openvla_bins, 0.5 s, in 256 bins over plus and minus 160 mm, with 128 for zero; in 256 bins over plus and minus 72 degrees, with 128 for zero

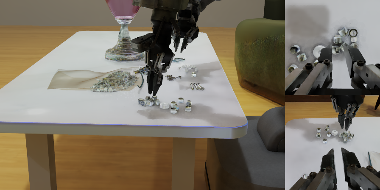R 107 -133 1272, -22 67 -71, -97 -20 11, 13. L 27 -10 1135, -15 97 21, -53 -26 81, 19. Camera 365, 0 -96 -30

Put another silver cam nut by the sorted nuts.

128 128 128 128 128 128 36 124 144 132 128 128 128 52
